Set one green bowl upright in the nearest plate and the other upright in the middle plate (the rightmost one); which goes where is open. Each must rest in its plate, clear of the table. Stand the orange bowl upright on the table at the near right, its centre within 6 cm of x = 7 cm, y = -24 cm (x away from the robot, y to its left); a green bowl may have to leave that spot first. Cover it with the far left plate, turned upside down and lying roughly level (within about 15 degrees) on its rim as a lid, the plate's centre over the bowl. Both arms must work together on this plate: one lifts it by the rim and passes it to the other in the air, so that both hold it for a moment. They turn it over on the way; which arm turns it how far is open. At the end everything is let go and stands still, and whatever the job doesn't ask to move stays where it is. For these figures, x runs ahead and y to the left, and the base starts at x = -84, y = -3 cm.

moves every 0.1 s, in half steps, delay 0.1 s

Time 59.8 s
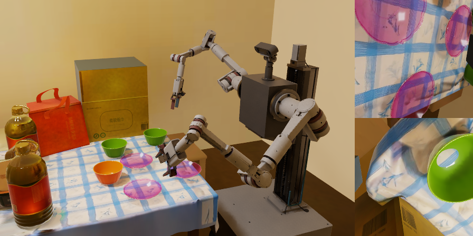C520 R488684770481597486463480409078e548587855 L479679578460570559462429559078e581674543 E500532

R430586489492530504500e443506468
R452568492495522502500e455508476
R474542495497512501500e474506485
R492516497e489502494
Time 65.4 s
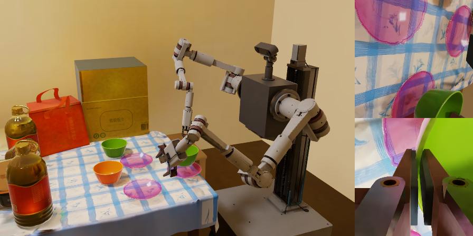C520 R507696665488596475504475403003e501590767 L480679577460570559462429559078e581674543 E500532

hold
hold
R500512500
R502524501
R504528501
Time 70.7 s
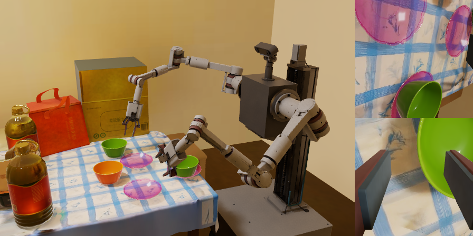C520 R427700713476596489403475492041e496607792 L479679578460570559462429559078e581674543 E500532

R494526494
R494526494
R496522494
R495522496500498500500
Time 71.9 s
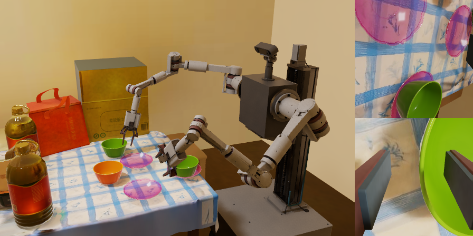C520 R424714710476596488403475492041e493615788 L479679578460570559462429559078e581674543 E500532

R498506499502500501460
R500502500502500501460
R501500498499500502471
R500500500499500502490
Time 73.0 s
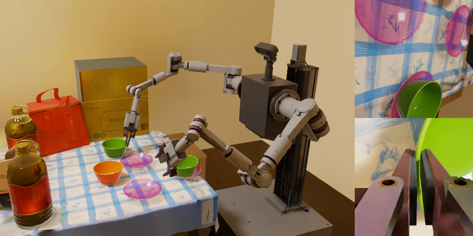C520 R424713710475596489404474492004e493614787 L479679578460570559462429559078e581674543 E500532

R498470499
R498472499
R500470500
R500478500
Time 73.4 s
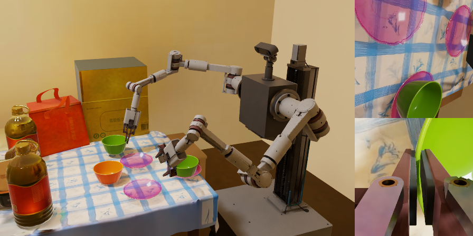C520 R423708710475596489404474492004e494612788 L479679578460570559462429559078e581674543 E500532

R498478499
R500474500
R498472499
R499472497
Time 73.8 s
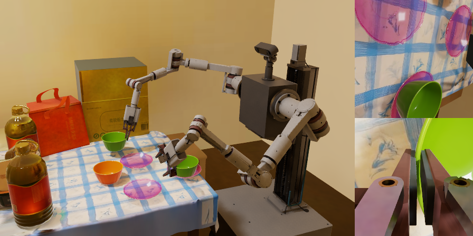C520 R424702710475596489404474492004e495609788 L479679578460570559462429559078e581674543 E500532

R501470498
R500478500
R498490499
hold
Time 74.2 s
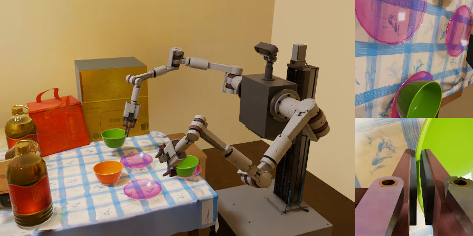C520 R424699710475596489404474492004e495607787 L479679578460570559462429559078e580674543 E500532

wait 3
R539496454498486499497e500494487
R632490365498456499497e504478463
R711490320500436500497e507466441
R687494365503448499497e508470450
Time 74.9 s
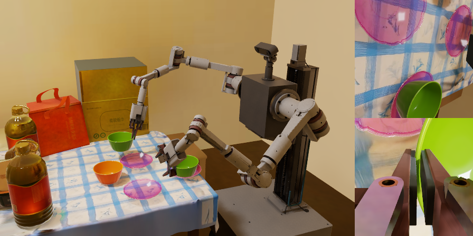C520 R448697688479596482409474466004e496604783 L479679578460570559462429559078e581674543 E500532

R586498447503476499497e504486476
R516498491
hold
hold
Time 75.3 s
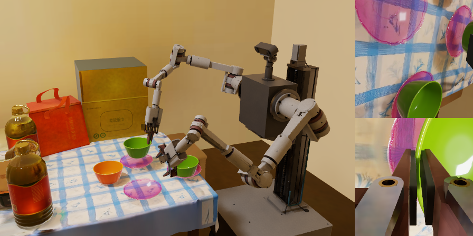C520 R460697679482596480413475457004e496602778 L480679577460570559462429559078e581674543 E500532

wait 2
R498512499
R498524499
R497528501
R497528501500502500497
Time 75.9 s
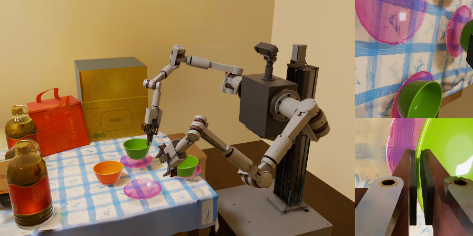C520 R459700680482596480414475456004e496603778 L480679577460570559462429559078e581674543 E500532

R499526502
R499526502
R498528499
R497528501
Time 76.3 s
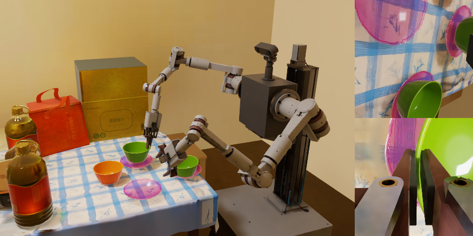C520 R458705680482596480413475457004e495606777 L480679577460570559462429559078e581674543 E500532

R499528502
R500526500
R500518500
R500512500
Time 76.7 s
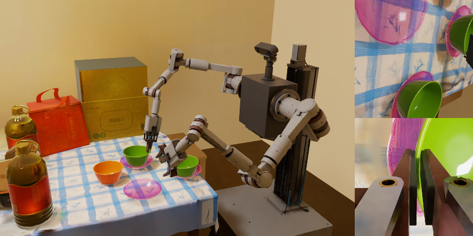C520 R458710680482596481413475457004e494608777 L480679577460570559462429559078e581674543 E500532

R498510499
R498510499
R500506500497500501527
R502502501497500501527
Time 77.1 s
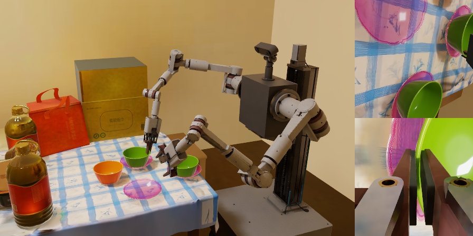C520 R457712680481596480413474457017e494609777 L480679577460570559462429559078e581674543 E500532

R501500503500500500521
R500500500500500500505
hold
hold
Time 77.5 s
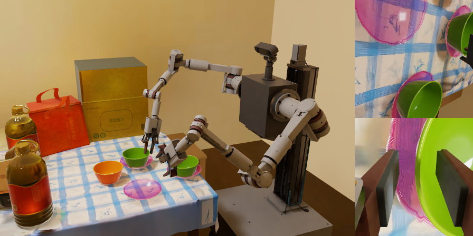C520 R458712680481596479413474457029e494609778 L480679577460570559462429559078e581674543 E500532

hold
R501488503500500500513
R504476506500500500513
R505472504500500500509
R505472504
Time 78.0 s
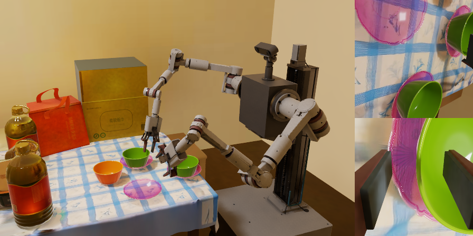C520 R458708681481596480413474457041e494607779 L480679577460570559462429559078e581674543 E500532

R503474503
R502476505
R504474506
R504472506
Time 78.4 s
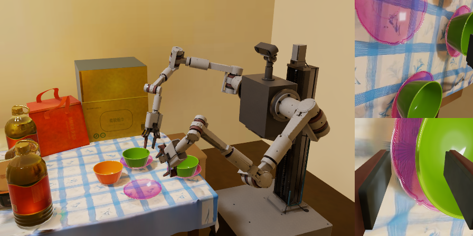C520 R459704682481596480413474457041e495604780 L480679577460570559462429559078e581674543 E500532

R505472504
R505474504
R502486501
hold
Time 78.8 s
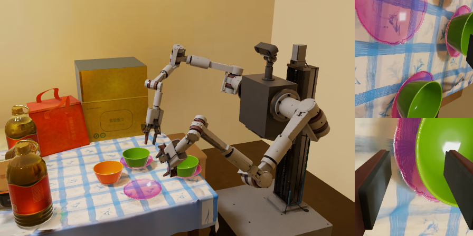C520 R460699683481596480413474457041e496602781 L480679577460570559462429559078e581674543 E500532

hold
hold
R493496483496502501500e496508492
R471490437485506499500e489532475
R448486387475510500500e482562454
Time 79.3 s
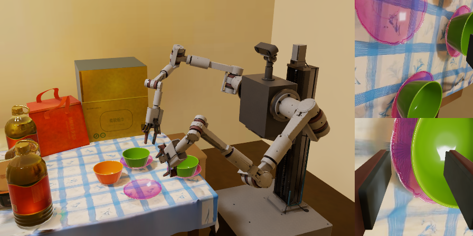C520 R455697674480594473412471463041e495608777 L480679578460570559462429559078e581674543 E500532

R432486358465518497500e481586438
R424494358461524491500e485602432
R422512381464528488500e492606432
R431530411469530485500e499600441
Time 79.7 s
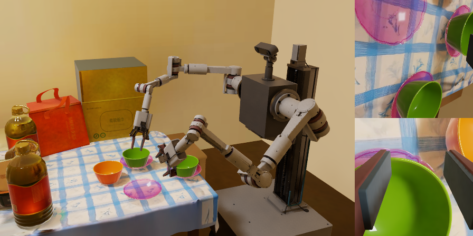C520 R440696650478587455407468484041e493623768 L480679578460570559462429559078e581674543 E500532

R448540442476526483500e503580453
R470532469487516487500e504550470
R491516489496506494500e503520486
R501504496
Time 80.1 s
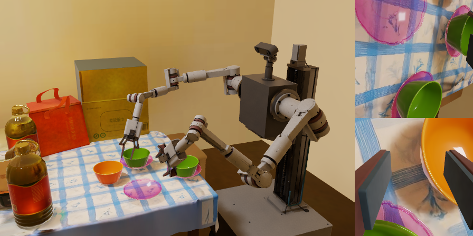C520 R433702642479583449403475500041e493635760 L480679578460570559462429559078e581674543 E500532

hold
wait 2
R496508492
R494518487
R493522485
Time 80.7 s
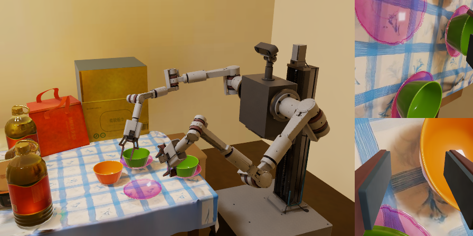C520 R432704641479583448403475500041e494636758 L480679578460570559462429559078e581674543 E500532

R493524485
R494520485
R496518486500498500500
R494520485
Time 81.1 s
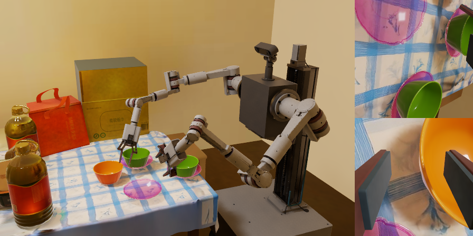C520 R430708638479583448403475499041e495638753 L480679578460570559462429559078e581674543 E500532

R493522485
R494520485
R496518486
R497512490
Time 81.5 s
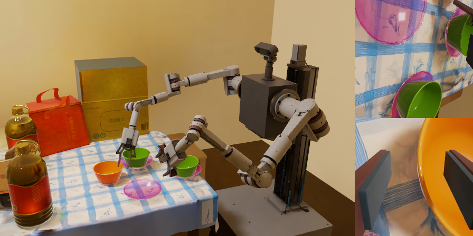C520 R429712635479583448403475499041e496640749 L480679578460570559462429559078e581674543 E500532

R500506494
R499506496
R498508495
R498508495
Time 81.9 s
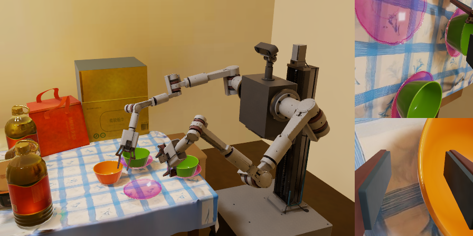C520 R428713634479583448403475499041e497641747 L480679578460570559462429559078e581674543 E500532

R499504496500500500460
R501502498500500500460
R500500500500500500471
R500500500500500500490
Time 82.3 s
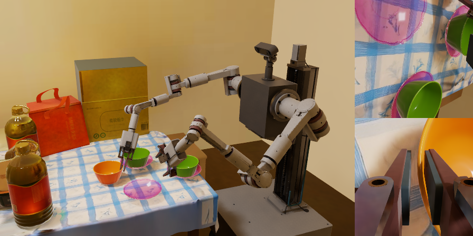C520 R428714634479583448403475499003e497641746 L480679578460570559462429559078e581674543 E500532

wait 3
R500498500
R500494500
R500484500
R500476500
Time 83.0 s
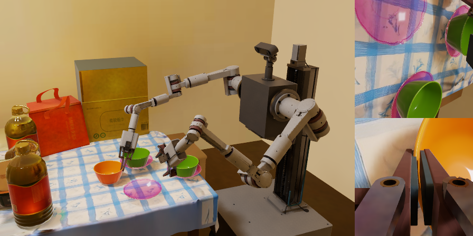C520 R428714634479583449403476500003e497641746 L480679578460570559462429559078e581674543 E500532

R498470499
R498470499
R498472499
R500484500
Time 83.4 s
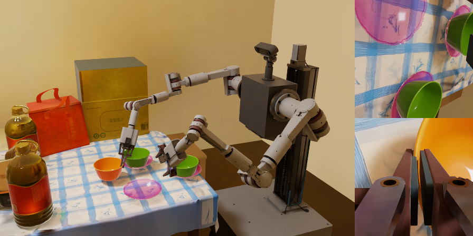C520 R428708634479583449403475499003e497638746 L480679578460570559462429559078e581674543 E500532

R500494500
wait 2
R497496503e498498506
R490488516501502504498e494492517
R481480531502506507498e488486536
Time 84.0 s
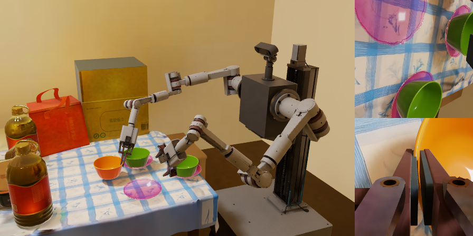C520 R428706635478583448403474500003e496636749 L480679578460570559462429559078e581674543 E500532

R474472550504510508498e485478550
R472466564503514510498e482472564
R472464577504516512498e484468579
R477468592505516510498e487464588
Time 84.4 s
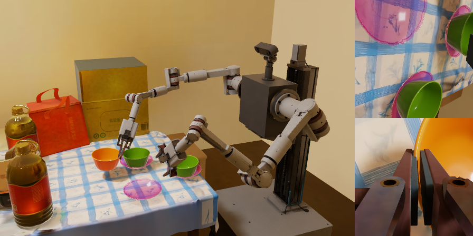C520 R423699647468582453406468509003e493631761 L480679578460570559462429559078e581674543 E500532

R488472604503518510498e489460600
R497482615501520509498e496458611
R509490623502518507498e503456615
R523500630503520503498e511458616
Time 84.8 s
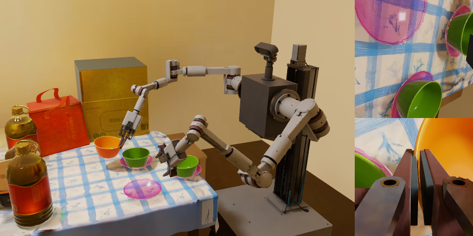C520 R423696670457581460410463522003e492623783 L480679578460570559462429559078e581674543 E500532

R538508631500520500498e519460617
R551516629498520499498e526462617
R562524627497520497498e534466611
R572526618496518494498e538472604
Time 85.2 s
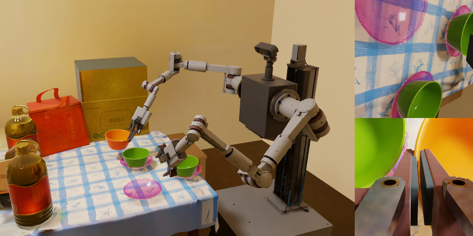C520 R436700699452581466414466538003e498615808 L480679578460570559462429559078e581674543 E500532

R575526608496516492498e540478594
R576526594494514492498e540482581
R573524578494514492498e537486570
R563520562496510494498e532490555
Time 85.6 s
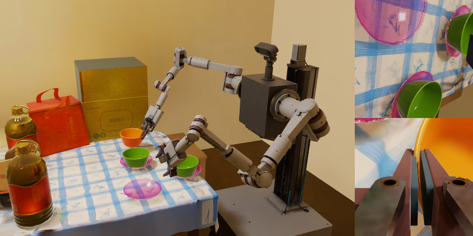C520 R450705716454583468417472548003e504612822 L480679578460570559462429559078e581674543 E500532

R549514542498506495498e524494540
R528508524497504497498e514496522
R509502510e506498508
hold
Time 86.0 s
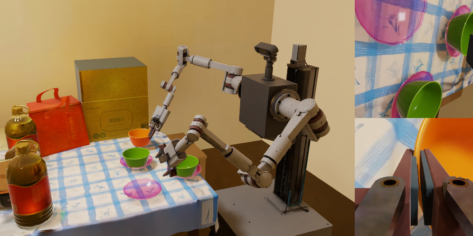C520 R457707722454583468418475551003e508611829 L480679578460570559462429559078e581674543 E500532

hold
hold
hold
R499512497 L501500498500500500460
R499524497502502501498 L500500500500500500460
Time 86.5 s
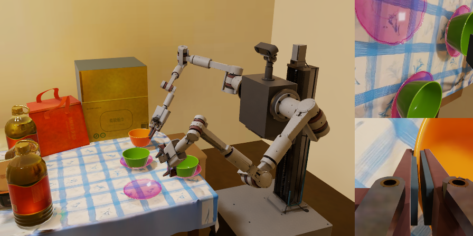C520 R456707722454583467418475552003e508611829 L480679578460570559462429559069e581674543 E500532

R501530498 L500500500500500500460
R501518498 L500500500500500500479
R502512501 L500500500500500500494
R502510501
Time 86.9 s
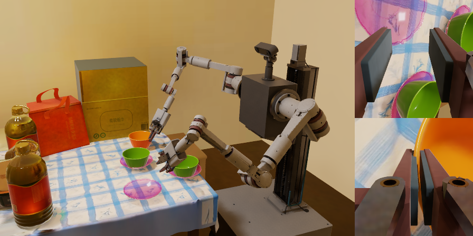C520 R456712722454583469419474552003e507612828 L480679578460570559462429559028e581674543 E500532

R500510500
R500510500
R500506500501500498528
R500502500501500498528
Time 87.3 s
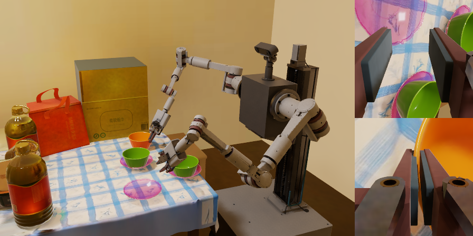C520 R456713721454583469418474552008e507613827 L480679578460570559462429559028e581674543 E500532

R498500499500500500522
R500500500500500500505
hold
hold
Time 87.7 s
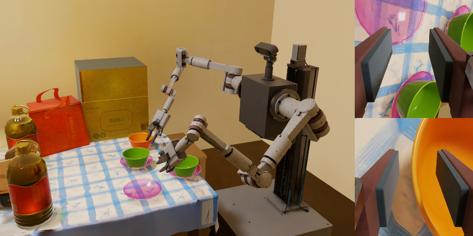C520 R456713721454583469418474552029e507613827 L480679578460570559462429559028e581674543 E500532

hold
R503492503500500500511
R509486505500500500511
R509484505500500500508
R507486504
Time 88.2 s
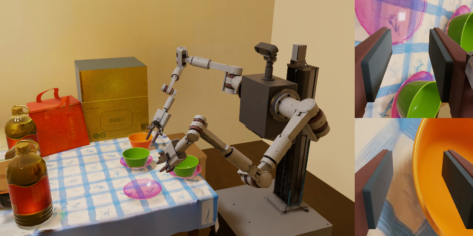C520 R458711722454583469418475552039e507612828 L480679578460570559462429559028e581674543 E500532

R507486504
R506488506
R503490503
R503490503
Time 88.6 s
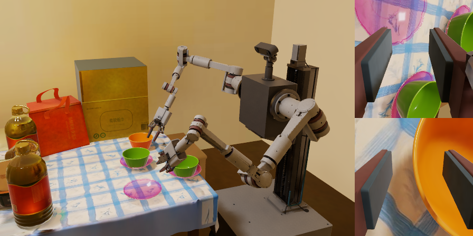C520 R459709723454583469418475552039e508611829 L480679578460570559462429559028e581674543 E500532

R505490504
R505492504
R504494501
R504494501e504486499
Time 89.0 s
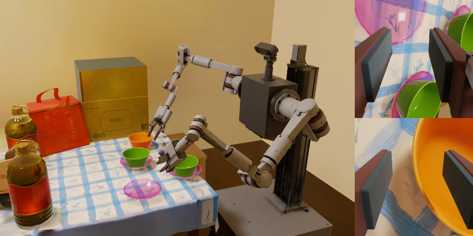C520 R460708724454583469418474552039e509610830 L480679578460570559462429559028e581674543 E500532

R503492503e504484499
R501494504
R502494501
R504496501
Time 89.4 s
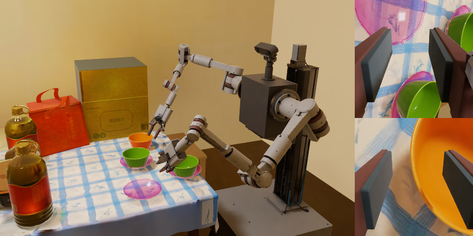C520 R460706724454583469418474552039e510608830 L480679578460570559462429559028e581674543 E500532

R502496501
R502496501
R503496503
R503496503
